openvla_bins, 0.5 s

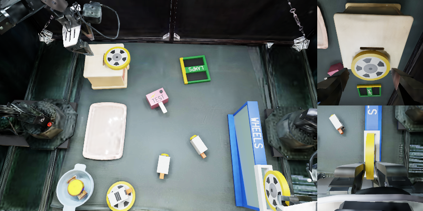R 307 225 488, -3 1 100, 100 4 3, 14. L -235 -210 702, 34 32 89, -7 -93 36, 61. Camera 784, -1 -36 -93

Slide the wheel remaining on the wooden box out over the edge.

128 132 137 128 128 128 0 128 128 128 128 128 128 241
